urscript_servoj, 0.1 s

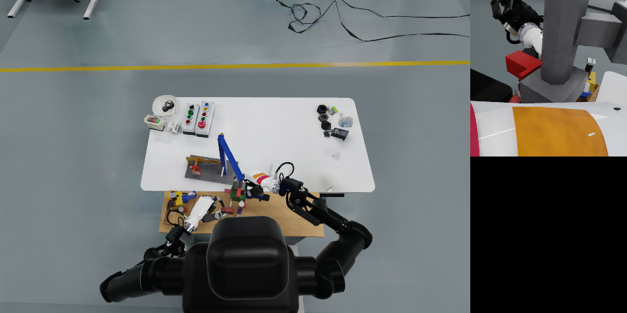R joints 35 -30 46 112 -74 21 -25, 331 -1 221, -38 84 -37, 88 46 13, 20, tips -70 114 181, -80 164 200, -69 120 144, -87 119 134, -108 124 126. L joints 12 36 -44 -119 110 22 9, 265 66 146, -2 -96 -29, 100 -3 5, 17, tips -1 144 169, 5 187 182, 17 144 132, 32 153 122, 53 161 116. Camera -15 8 1237, 44 1 -90, 1 -100 -1
servoj([0.6187, -0.5223, 0.8016, 1.9553, -1.2946, 0.3588, -0.4363]) # right
rq_move(202) # right
set_thumb([-0.070, 0.114, 0.181]) # right
set_index([-0.080, 0.164, 0.200]) # right
set_middle([-0.069, 0.120, 0.144]) # right
set_ring([-0.087, 0.119, 0.134]) # right
set_little([-0.108, 0.124, 0.126]) # right
servoj([0.2066, 0.6272, -0.7650, -2.0780, 1.9268, 0.3831, 0.1573]) # left
rq_move(208) # left
set_thumb([-0.001, 0.144, 0.169]) # left
set_index([0.005, 0.187, 0.182]) # left
set_middle([0.017, 0.144, 0.132]) # left
set_ring([0.032, 0.153, 0.122]) # left
set_little([0.053, 0.161, 0.116]) # left

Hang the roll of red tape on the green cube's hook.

rq_move(244) # right
servoj([0.3188, 0.6768, -0.7738, -2.1618, 1.8395, 0.4644, 0.0620]) # left
rq_move(255) # left
